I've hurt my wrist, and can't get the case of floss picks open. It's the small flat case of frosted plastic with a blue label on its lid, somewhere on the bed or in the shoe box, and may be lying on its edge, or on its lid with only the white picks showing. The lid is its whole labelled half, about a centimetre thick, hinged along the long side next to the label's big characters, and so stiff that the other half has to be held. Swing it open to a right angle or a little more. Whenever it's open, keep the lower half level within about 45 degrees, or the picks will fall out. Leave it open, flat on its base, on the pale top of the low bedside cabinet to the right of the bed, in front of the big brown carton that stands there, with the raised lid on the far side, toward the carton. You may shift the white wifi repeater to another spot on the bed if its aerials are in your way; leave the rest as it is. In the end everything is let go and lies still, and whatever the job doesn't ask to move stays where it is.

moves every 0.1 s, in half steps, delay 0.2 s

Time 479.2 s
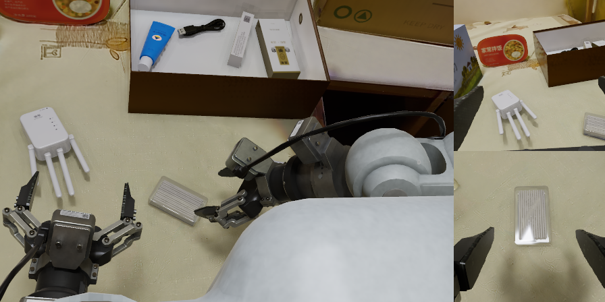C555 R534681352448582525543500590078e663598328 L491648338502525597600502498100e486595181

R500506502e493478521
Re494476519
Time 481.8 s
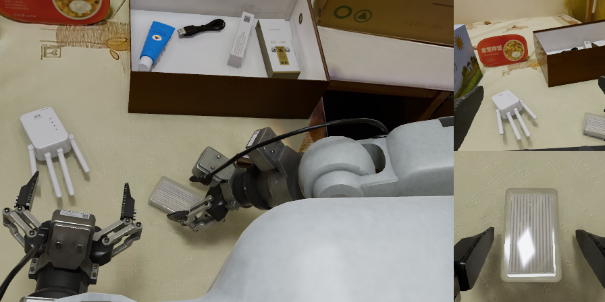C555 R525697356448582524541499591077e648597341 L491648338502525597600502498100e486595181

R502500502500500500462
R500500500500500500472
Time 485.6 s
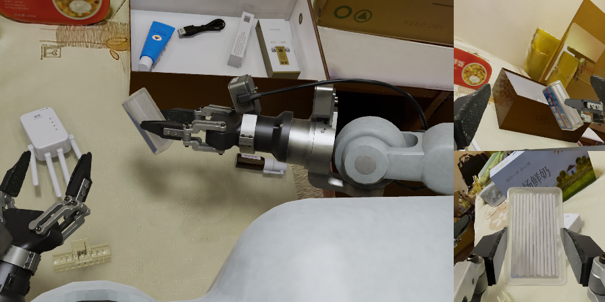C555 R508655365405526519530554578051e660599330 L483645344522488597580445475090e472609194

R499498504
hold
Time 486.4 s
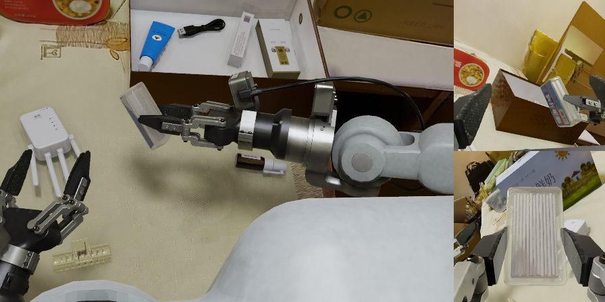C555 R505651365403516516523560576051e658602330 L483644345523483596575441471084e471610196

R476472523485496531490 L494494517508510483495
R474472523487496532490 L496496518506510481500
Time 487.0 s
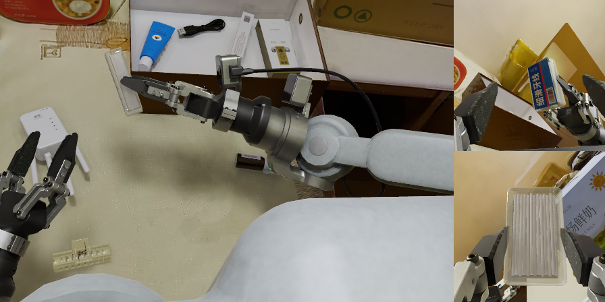C555 R497640370402485511496575566051e646613331 L482642350529472592559430460078e468617203

R485486519492496519490 L501492521504506491500
R488492518493498513490 L505492522504506493500
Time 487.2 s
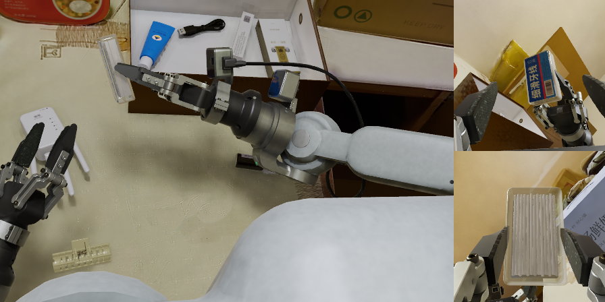C555 R495636372404474508484577562051e640617330 L482640352531469590553427456078e467620206

R486484515492494517490 L509490525503508488500
R481478512492492517490 L508486528504506491500
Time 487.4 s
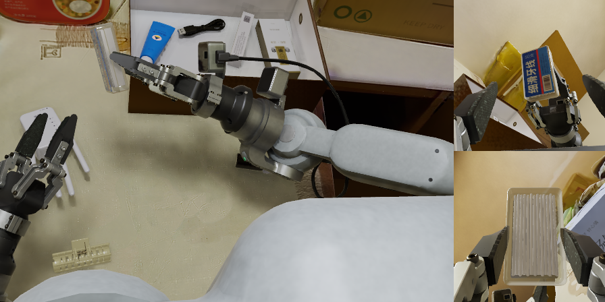C555 R493634374406467507478578559051e634621330 L483640355533466588548426454078e466622210

R487490511494496509490 L504492519503504495500
R493496511496498507490 L505494515501504494500
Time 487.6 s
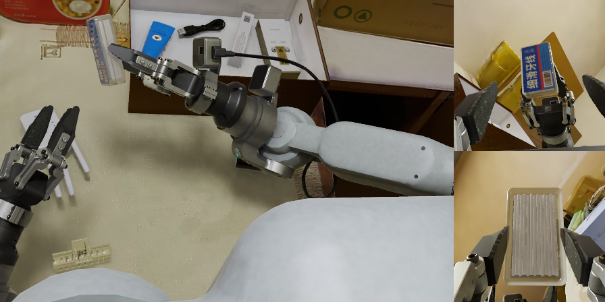C555 R491632374408462506471577556051e631622331 L483638357533464587545425452078e465624212

R492494506496496507490 L505494513
R493496505497498505490 L505494513501502496500
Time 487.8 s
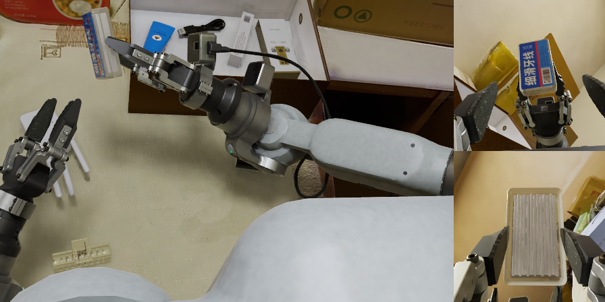C555 R490630376409458505467577554051e628623331 L484637359534462586542424450078e465625214

R495494505497498505490 L505492513
R495494505497498505490 L505492513501502496500
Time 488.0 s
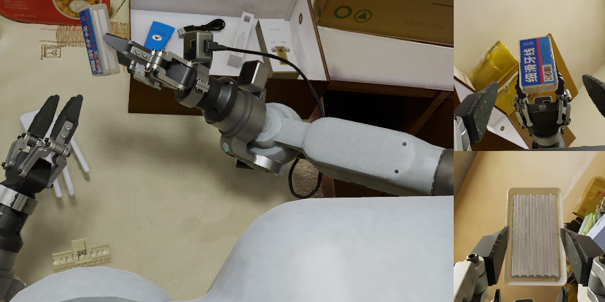C555 R489629376410456505465577553051e626623331 L484637361534462586541424450078e465626215

R493494505497496505490 L505494513
R497498503 L502496509
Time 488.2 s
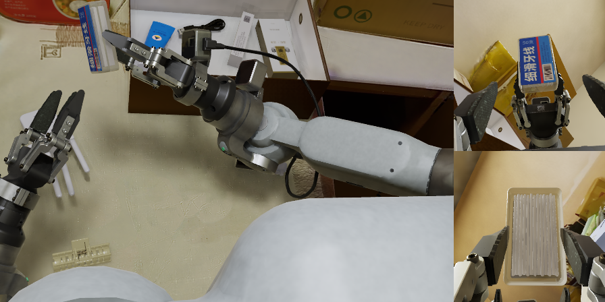C555 R489629376411455504463577552051e624624331 L485636362535461586540424449078e465626216

hold
hold
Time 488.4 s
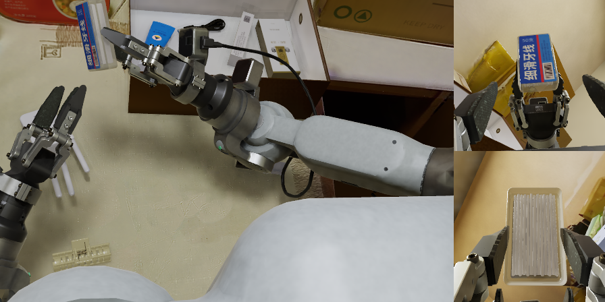C555 R488628376412453504461577551051e623624331 L485636363535461585539423449078e465627217

hold
hold
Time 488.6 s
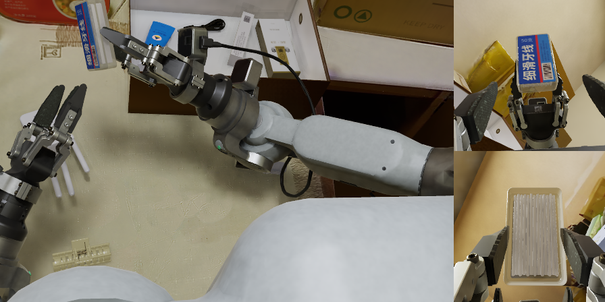C555 R488628377412453504461577551051e622624331 L485636363535461585539423449078e465627217

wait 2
L507494514
L512490527
L514486522500500502500
L513488517
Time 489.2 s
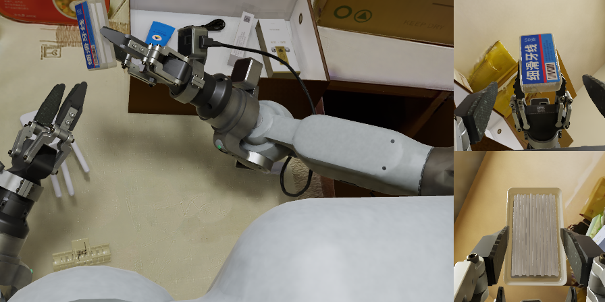C555 R488628377412453504461577551051e622624331 L485636365534462586539423450078e465627218

L511488517
L508488518
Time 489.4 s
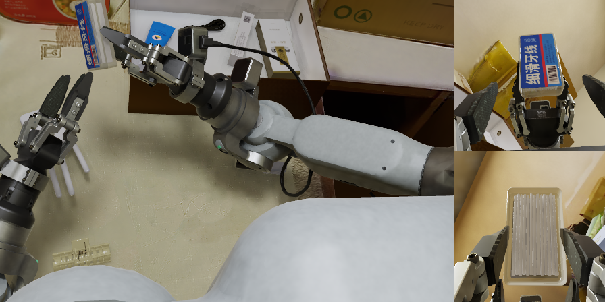C555 R488628377412453504461577551051e622624331 L487635367534462586540423450078e465628219

L509490516
L508492512
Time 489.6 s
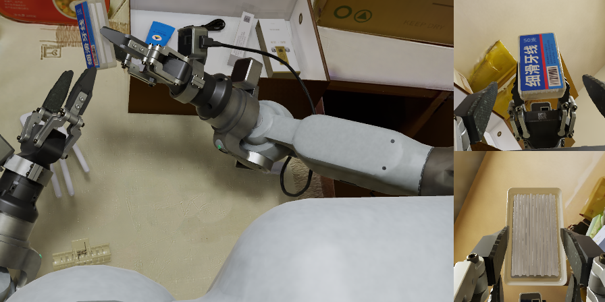C555 R488628377412453504461577551051e622624331 L487634369534462586540423450078e465629220

L508492512
L508492512
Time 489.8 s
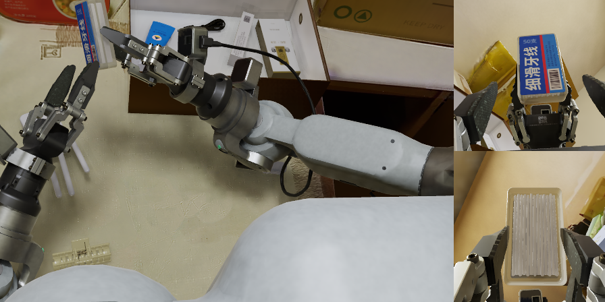C555 R488628377412453504461577551051e622624331 L488633370534462586540423450078e465629221

L508492512
L506494508502500500460
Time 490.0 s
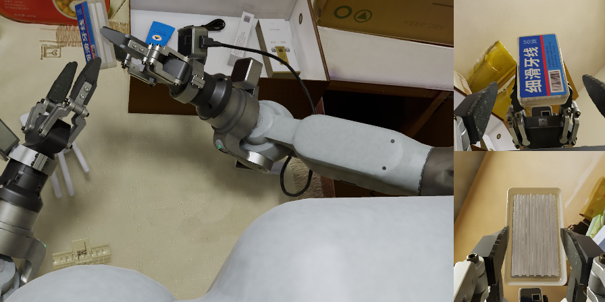C555 R488628377412453504461577551051e622624331 L488632372534462586540423450078e465630222

L503496503502500500460
L502498500500500500470
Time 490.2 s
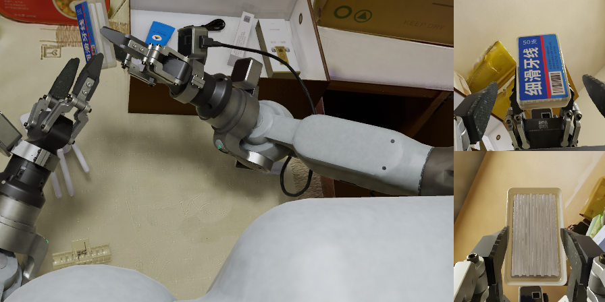C555 R488628377412453504461577551051e622624331 L489632373534462586540423450069e465630222

L500500500500500500488
L500500500500500500488
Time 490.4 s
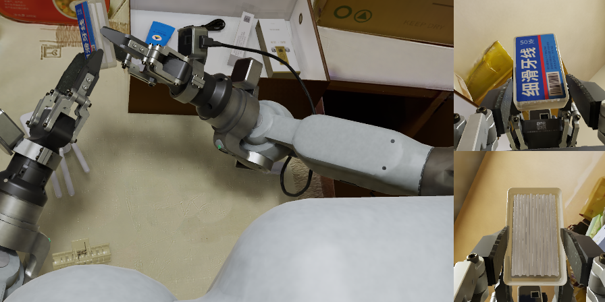C555 R488628377412453504461577551051e622624331 L489632373534462586540423450051e466631222

L500500500500500500488
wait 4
R500500500500500500527
R500500500500500500527
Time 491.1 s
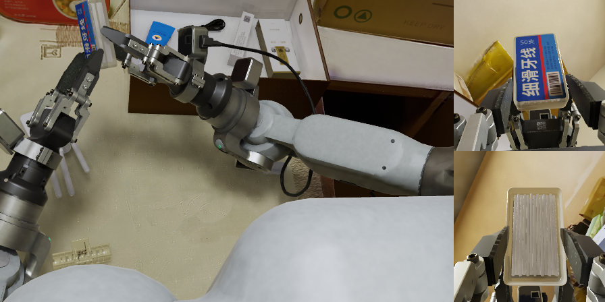C555 R488628377412453504461577551051e622624331 L489632373534462586540423450051e466631222

R518510502500500500521
R537520500500500500506
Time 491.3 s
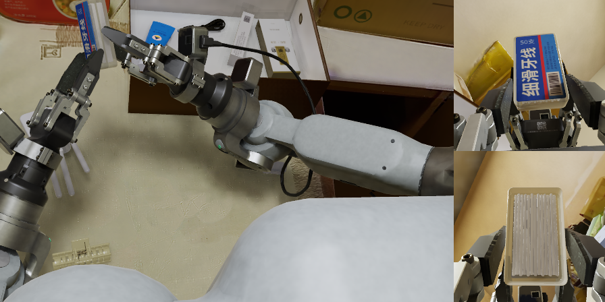C555 R488628377412453503461577551071e623624331 L489632373534462586540423450051e466631222

R555532502504506493500 L514504503496498507490
R564534500509508488500 L530508505493494515490
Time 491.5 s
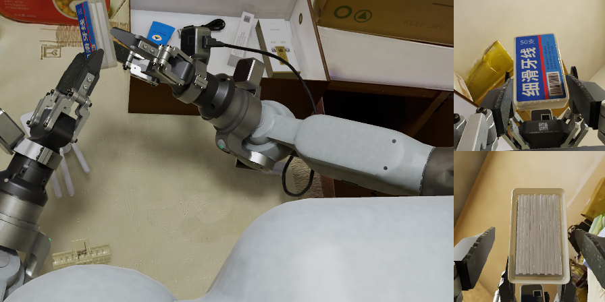C555 R491628377412452503460576551076e624624331 L489632373534462586540423450051e466631222

R556524498508508490500 L534502502493496513490
R555518500511508488505 L542502503490496516490
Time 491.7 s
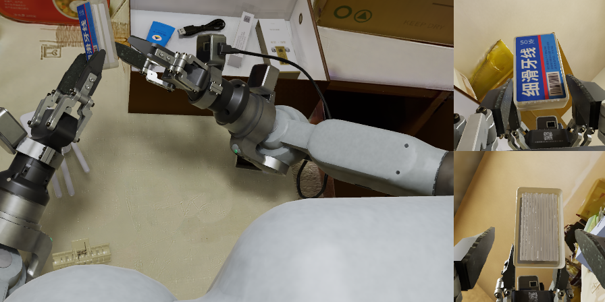C555 R499633377410456504466576555077e630623330 L492633374534467588545424453051e466630222

R560518497516510485505 L552508508486494524490
R555516502513510487500e558486478 L549500503492496519490
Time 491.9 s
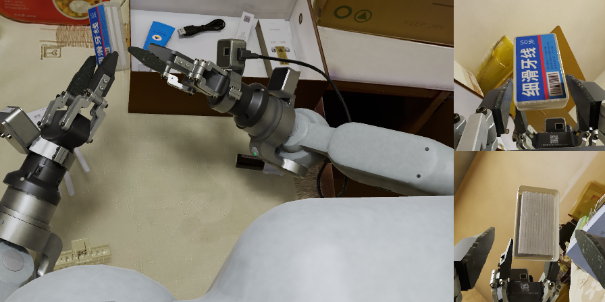C555 R504634377409459505470575559078e637621329 L495635374534472590550425458051e466629220

R553510502513510487500e555486475 L549498501492496519490
R561510503516510485500 L552508506486494524490
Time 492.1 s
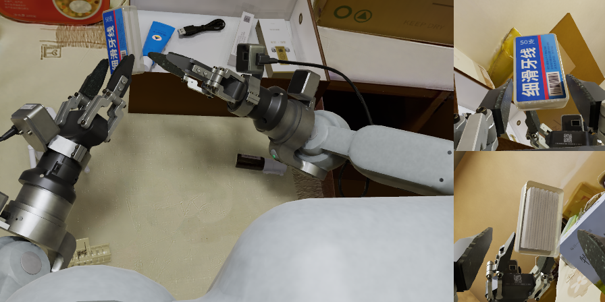C555 R510637378407465507477573565081e643619327 L500635375534478591557427461051e466629219

R558510507515510487500 L549500503490498518490
R556508505515508487507 L551498503492498519490
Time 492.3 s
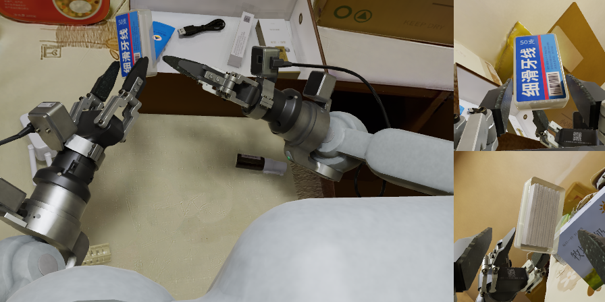C555 R517638378405469508483570569081e648617325 L504638376533487593565431467051e466628218

R561510501518508486507 L554506506488498524490
R558512507516508485505 L550500505490500518490
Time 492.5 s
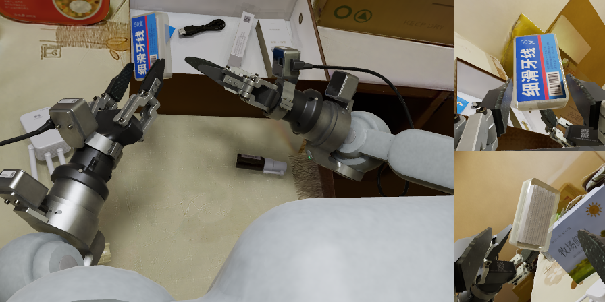C555 R522639378404473509488567574083e654614323 L508639376533493594570435471051e466628218

R555512502514506485500 L548496507490500518490
R561510501516508483500e547472472 L554502508489498522490
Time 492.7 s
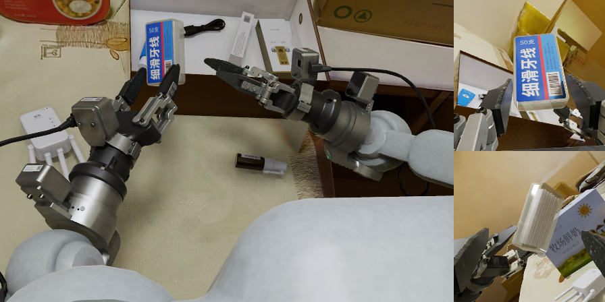C555 R529640380403478511495562578087e659611321 L514640377533500594575439474051e466629218

R558512505516508485500e541478472 L550494505492500519490
R556508506515506487505 L552496508490502518490
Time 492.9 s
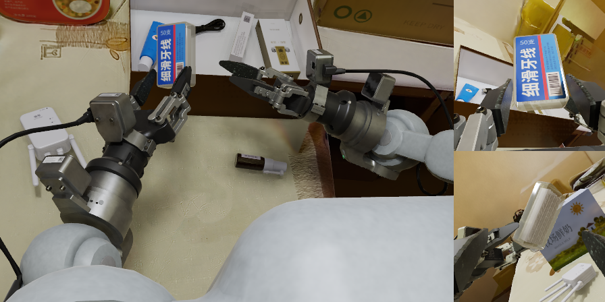C555 R533641380402482511498559581087e662608320 L517641378532506595579443477051e466629219

R562510506518506484505 L553502510487500522490
R557510509516506485500 L550494507492502517490
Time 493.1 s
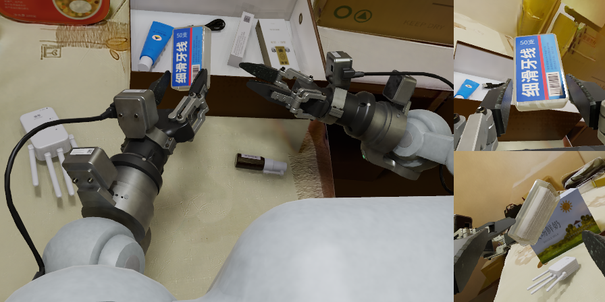C555 R539642380402486513503554584088e667605317 L521642378531512594583448479051e468631221

R556510506516506485500 L552494508492504519490
R560512505518506482500 L555504510486502526490
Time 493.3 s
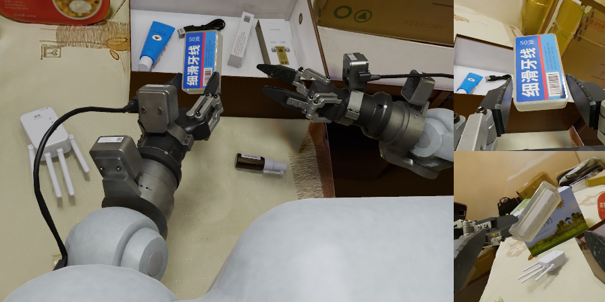C555 R547644381401492515509547588091e671601315 L527643379530520593587455482051e469633225

R552512508514504485500 L549494509492502517490
R550510507516502485507 L553492510490504518490
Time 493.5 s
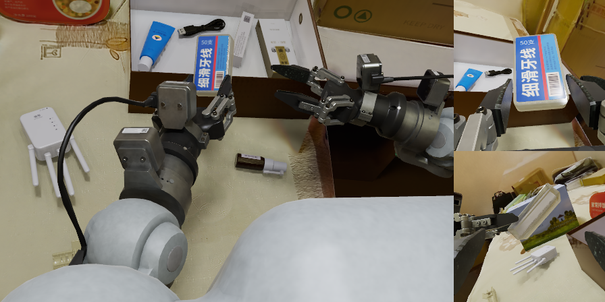C555 R553645382401498516514540591091e674598313 L532646380528529592592463484051e471636228

R558514505523504481507 L557508511484506527490
R549512509516504485505 L549490509493506515490
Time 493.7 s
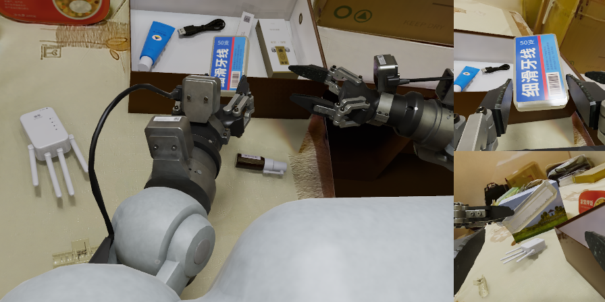C555 R557646382401501516515534593093e677594311 L536647380526536590594469485051e475639234

R539510507514502485500 L549494511492506517490
R541516507519502480500e517482479 L551508509485506523490e515522589
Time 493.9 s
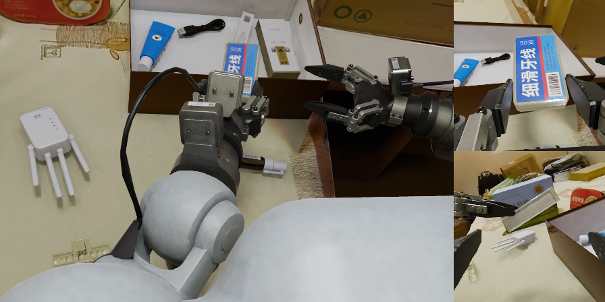C555 R564647383402507519520527594098e679592309 L542647381526540588595474484051e478642239

R539510511516504485500e515486481 L547496511491506514490e495514585
R519506506512502490500 L537496510495506515490
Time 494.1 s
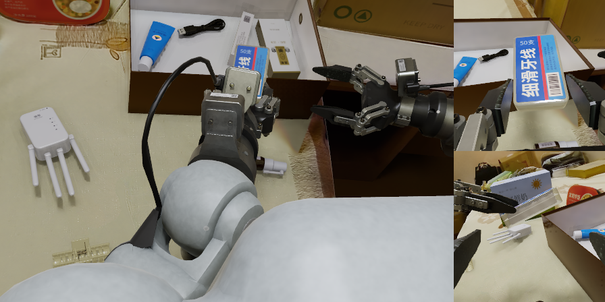C555 R568649384403513519521518596098e681590307 L546649381524548584597481484051e480644246

R514510503511500488500 L533506507490506516490
R515508507511500488500 L537500508493508515490e450482624
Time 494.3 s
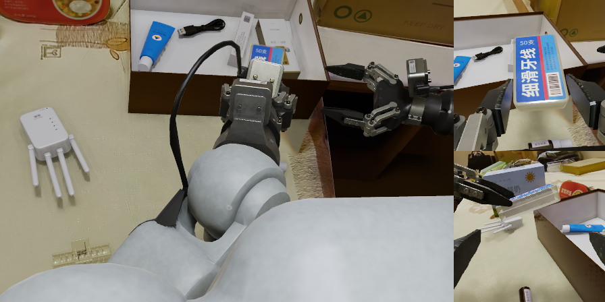C555 R570650384403516520522513597098e682588306 L549649382522552583597485483051e478644255

R513504507510500490500 L526498510496506516490
R507504504508500494500 L519498508497504512490
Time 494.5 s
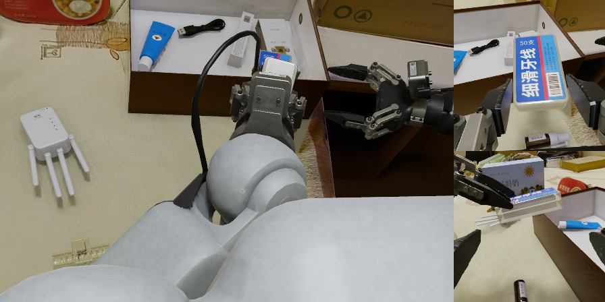C555 R572651385404519521523508597098e682587306 L553650382522556580598489481051e474643265

R501504504506500493500 L517500506496504507490e487486557
R495504503506500493500 L515498505497502505490
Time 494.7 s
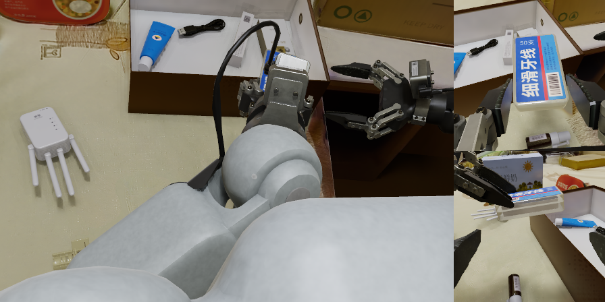C555 R573651385405521521523505597098e683587305 L555650383520558579598492480051e472642273

R493502505505500495500 L513498507498502508490
R493506503505500495500 L518500504496504507490e492484552
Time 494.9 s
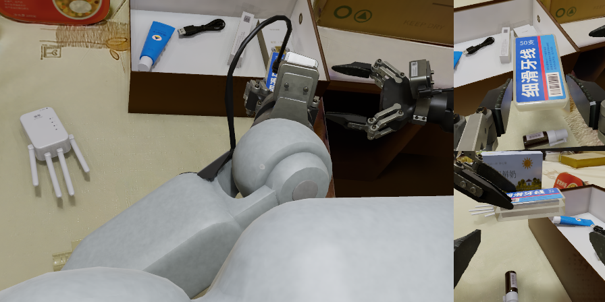C555 R573652386405523522523502597098e683586305 L556650383520560578598494480051e472641277

R491508504506500493500 L515498505496504507490e490482553
R492504500 L509496506
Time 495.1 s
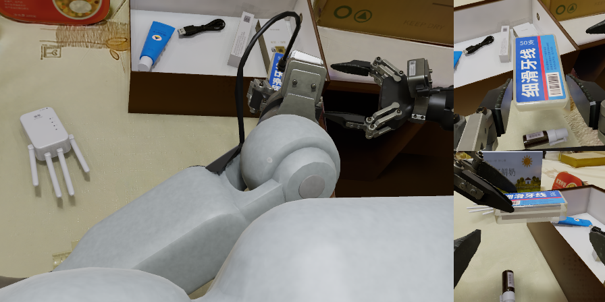C555 R573652386406525522523499597098e683586305 L558651383520562576598496478051e471640282

R494500501 L503498505
Le493494511
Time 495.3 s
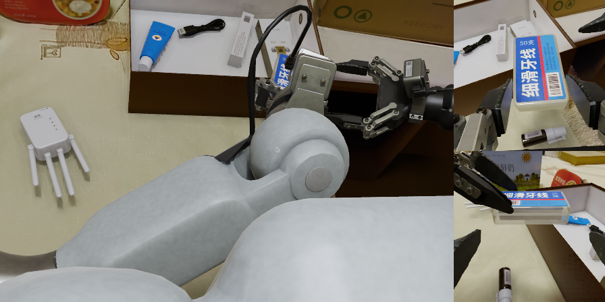C555 R572653386406526522522497597098e683586306 L559651384519563575597498478051e471639285

Le492494510
L497498503
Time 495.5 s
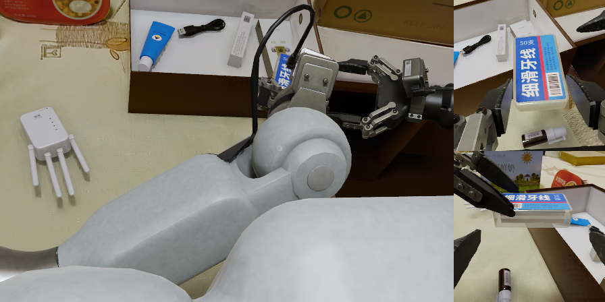C555 R572652386406526522522497597098e683586306 L560651383519563575597497477051e471638287

hold
hold
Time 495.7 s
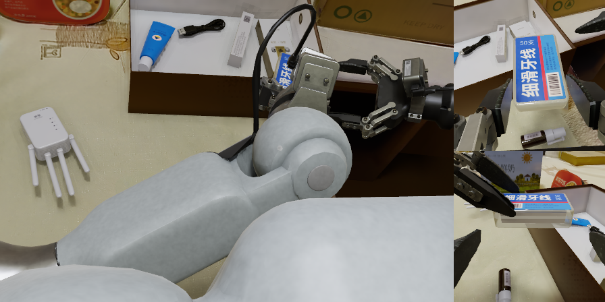C555 R572653386406526522522497597098e683586306 L560651384519563575597498477051e470638287

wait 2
R485504501498500498500
R472508504
R475502501
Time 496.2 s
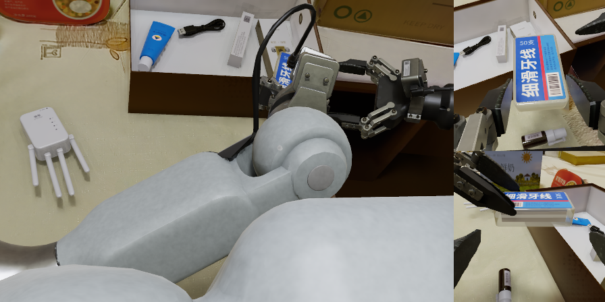C555 R571654387407527523523498597098e682586306 L559651384519563576597498478051e470638287

R482504500
R483506502500500498500
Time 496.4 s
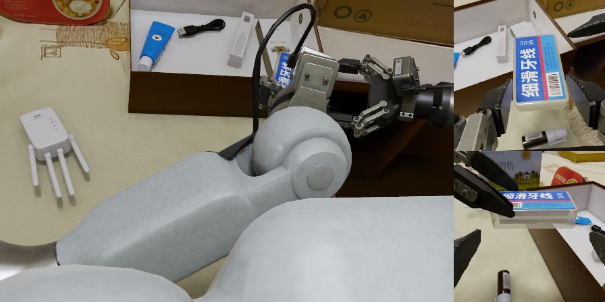C555 R568654387406527522522498597098e682587307 L559651384519563576597498478051e470638287

R481506504
R483502502
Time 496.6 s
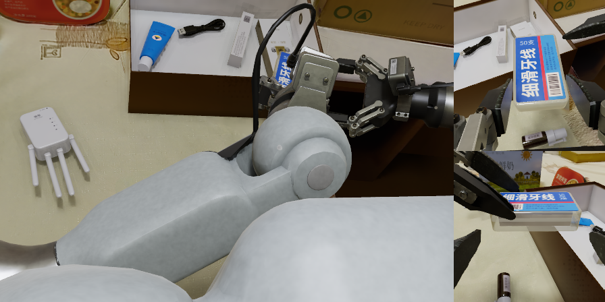C555 R566655387407528522523498597098e681588308 L559651384519563576597498478051e470637287

R487504501
R489504502
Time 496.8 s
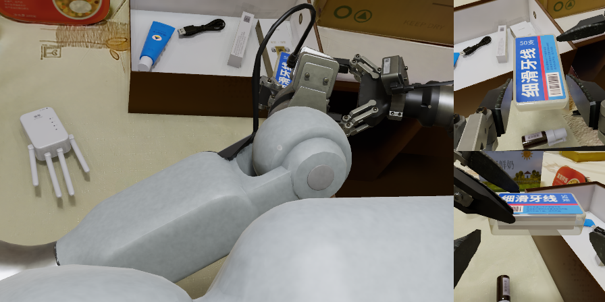C555 R564655388407528522522498597098e681589309 L559651384519563576597498478051e470637287

R487504503
R489504504
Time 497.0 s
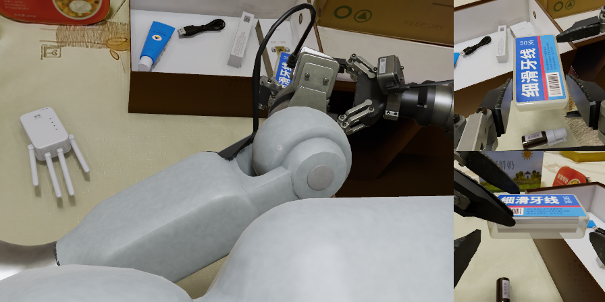C555 R563655388406528522522498597098e680589309 L559651384519563576597498478051e470637287

R495502503498500500476
R502502502498502500476
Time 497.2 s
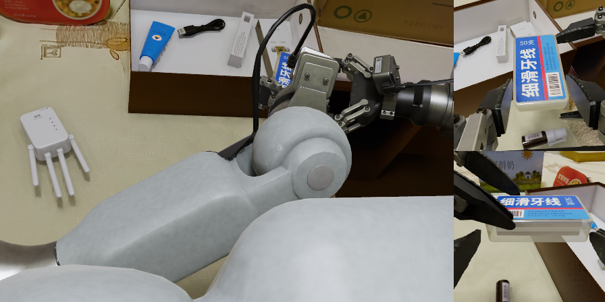C555 R562655388406528522522498597098e680590310 L559651384519563576597498478051e470637287

R502500502500500500482
R500500498500500500489
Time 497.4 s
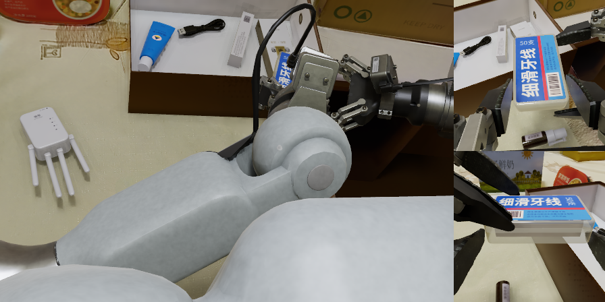C555 R562656388407528522523498597086e679590310 L559651384519563576597498478051e470637287

R500500498500500500489
R500500498500500500489
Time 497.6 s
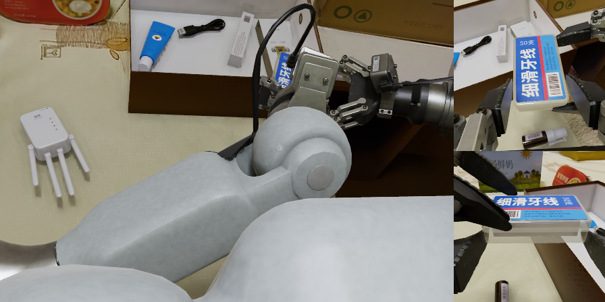C555 R562656388407528522523498597086e679590310 L559651384519563576597498478051e470637287

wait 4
L500498500498500491490
L500496500495500485490
L496494499494500474490e446474502
L494492501492500463490e427464498
